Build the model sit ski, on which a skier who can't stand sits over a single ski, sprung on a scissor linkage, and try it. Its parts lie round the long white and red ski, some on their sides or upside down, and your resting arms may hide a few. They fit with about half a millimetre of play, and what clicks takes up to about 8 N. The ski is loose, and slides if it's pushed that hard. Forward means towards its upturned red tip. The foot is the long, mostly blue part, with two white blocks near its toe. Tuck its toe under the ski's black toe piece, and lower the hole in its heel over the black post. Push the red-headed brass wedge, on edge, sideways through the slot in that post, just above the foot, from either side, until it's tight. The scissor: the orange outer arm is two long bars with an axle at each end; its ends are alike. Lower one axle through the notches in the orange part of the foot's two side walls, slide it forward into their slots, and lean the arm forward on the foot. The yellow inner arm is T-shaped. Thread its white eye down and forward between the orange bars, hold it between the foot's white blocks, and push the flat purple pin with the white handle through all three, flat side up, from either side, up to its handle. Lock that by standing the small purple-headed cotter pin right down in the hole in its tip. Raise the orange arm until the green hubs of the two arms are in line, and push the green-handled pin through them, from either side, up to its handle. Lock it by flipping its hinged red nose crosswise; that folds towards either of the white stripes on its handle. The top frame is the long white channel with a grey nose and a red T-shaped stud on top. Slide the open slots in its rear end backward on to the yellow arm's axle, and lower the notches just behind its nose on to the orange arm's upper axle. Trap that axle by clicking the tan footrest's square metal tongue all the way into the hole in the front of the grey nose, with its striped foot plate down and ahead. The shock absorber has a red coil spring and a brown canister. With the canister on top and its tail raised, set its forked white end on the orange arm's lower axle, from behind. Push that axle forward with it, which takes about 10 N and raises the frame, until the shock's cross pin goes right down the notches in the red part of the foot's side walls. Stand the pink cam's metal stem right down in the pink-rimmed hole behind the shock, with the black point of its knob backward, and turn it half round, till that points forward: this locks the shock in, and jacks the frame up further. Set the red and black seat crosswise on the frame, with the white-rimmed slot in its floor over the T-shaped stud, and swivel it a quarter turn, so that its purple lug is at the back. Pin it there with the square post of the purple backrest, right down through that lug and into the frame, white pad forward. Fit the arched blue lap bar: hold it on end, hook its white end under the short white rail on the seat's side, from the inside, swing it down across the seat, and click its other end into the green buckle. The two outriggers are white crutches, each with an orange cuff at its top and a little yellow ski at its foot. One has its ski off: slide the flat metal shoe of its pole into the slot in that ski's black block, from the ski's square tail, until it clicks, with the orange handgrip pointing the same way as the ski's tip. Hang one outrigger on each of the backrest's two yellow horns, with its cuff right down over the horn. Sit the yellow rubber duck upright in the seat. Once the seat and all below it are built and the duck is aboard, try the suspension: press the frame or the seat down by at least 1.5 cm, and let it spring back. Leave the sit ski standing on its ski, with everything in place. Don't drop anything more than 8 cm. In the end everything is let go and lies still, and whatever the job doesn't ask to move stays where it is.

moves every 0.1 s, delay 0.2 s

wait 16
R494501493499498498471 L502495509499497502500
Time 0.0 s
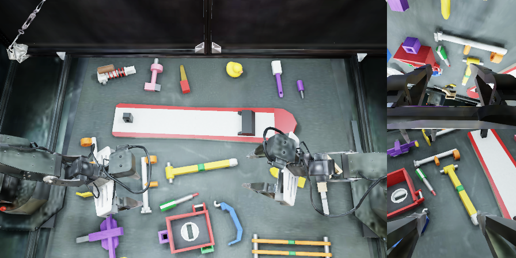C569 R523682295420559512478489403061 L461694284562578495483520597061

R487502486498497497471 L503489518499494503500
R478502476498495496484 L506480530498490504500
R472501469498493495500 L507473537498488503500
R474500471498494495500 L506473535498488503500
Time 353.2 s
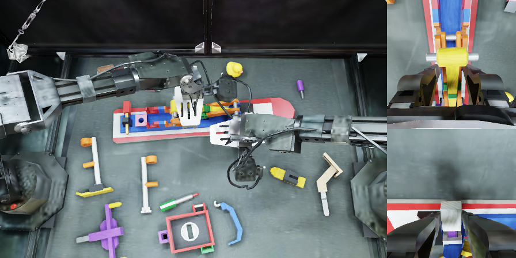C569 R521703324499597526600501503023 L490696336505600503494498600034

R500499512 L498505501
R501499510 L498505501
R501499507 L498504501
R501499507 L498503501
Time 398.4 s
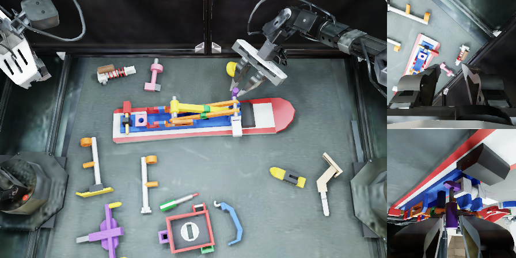C569 R521691347448570452432501574014 L416644339512597521443490581034

R501507501
R501508501
R502510500
R502510500
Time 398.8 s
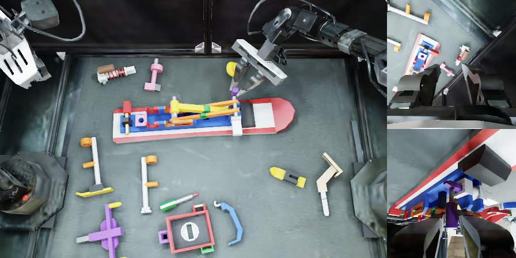C569 R521692347447570452432500574014 L416644339512597521443490581034

R502509500
R502509500
R502509500
R501506500
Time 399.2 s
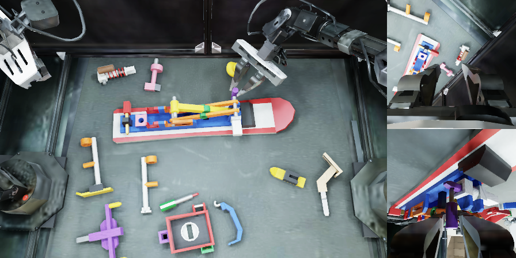C569 R521692347447570452432500574014 L416644339512597521443490581034

R501505501
R501505501
R501505501
R501505501
R501505501
R501503501
R501502501
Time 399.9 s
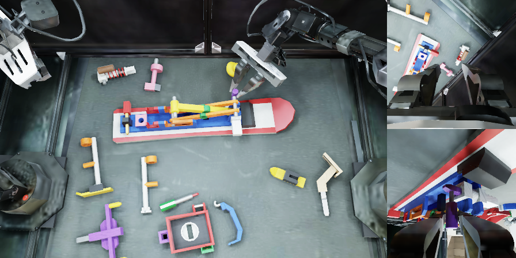C569 R521693347448570451432501574014 L416644339512597521443490581034

R501502500
R501502500
hold
R501502501
R501502501
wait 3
R501503501
R500507501
R501508500
R500509500
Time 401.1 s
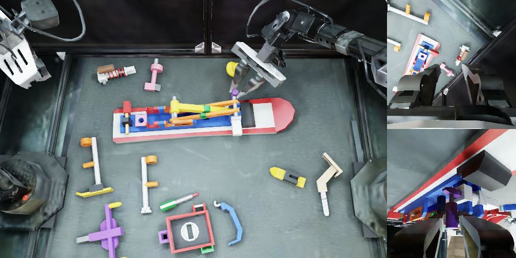C569 R521695347448570451432501574014 L416644339512597521443490581034

R501507500
R500508500
R501509500
R500507500
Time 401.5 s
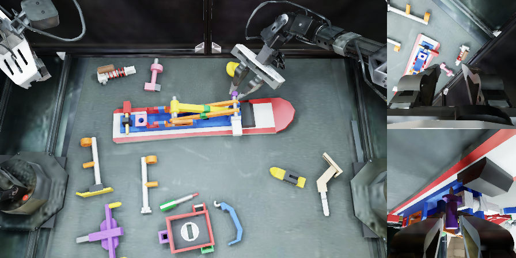C569 R521697347448570451432501573014 L416644339512597521443490581034

R501506500
R500506500
R500507500
R500506500
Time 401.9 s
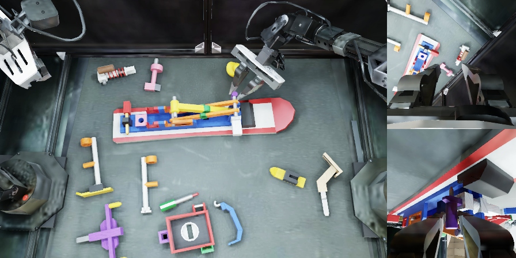C569 R521697347447570451432501574014 L416644339512597521443490581034

R500506500
R501506500
R500506500
R501507500
R500506500
R500506500
R501506500
R501506500
R500506500
R500502500
R500499499
R500499500500500500514
R500500500500500500511
R500500500500500500508
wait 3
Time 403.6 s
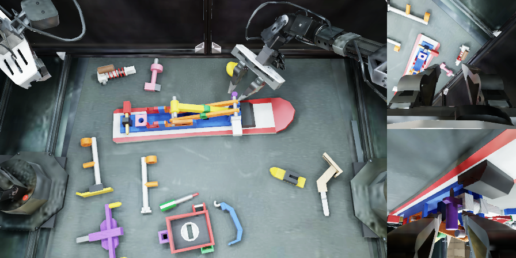C569 R521697347448570451432500574024 L416644339512597521443490581034

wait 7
R502497501 L506504500501507501493
R503495503 L512508500503513501493
R510485509 L517512500503519502500
R516475516 L519514500503521503500
R522466514505499498500 L517513499503519503500
R524459508509498497500 L515512499503516502500
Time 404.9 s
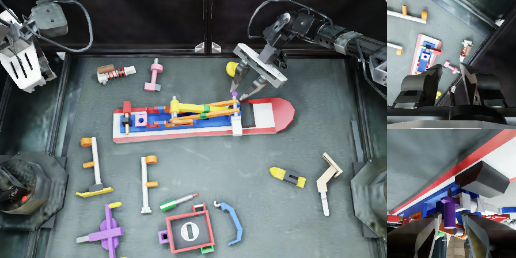C569 R524695349448569450432503573024 L421646339515596522460486590028

R524457503511497496500 L513511498502514502500
R517468500508497497500 L509509499501510502500
R520472495508497496500 L509509498501510502500
R523471492510497494500 L510510497502511502500
